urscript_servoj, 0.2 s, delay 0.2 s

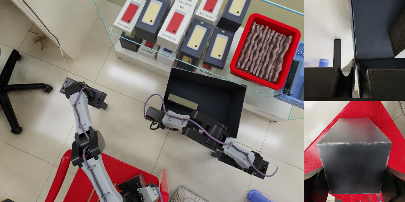R joints 49 153 141 -78 -19 -89, 315 -3 3, -25 22 -94, 66 75 -1, 76. L joints -95 146 82 -36 8 -11, -56 84 -155, -12 20 -97, -99 -13 10, 5. Camera 63 -20 975, -16 -7 -99, -39 92 0
servoj([0.8558, 2.6704, 2.4569, -1.3597, -0.3402, -1.5615]) # right
rq_move(32) # right
servoj([-1.6545, 2.5439, 1.4234, -0.6368, 0.1409, -0.1891]) # left
rq_move(240) # left

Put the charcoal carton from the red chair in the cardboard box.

servoj([0.8526, 2.4059, 2.1861, -1.3706, -0.3477, -1.5652]) # right
rq_move(150) # right
rq_move(255) # left
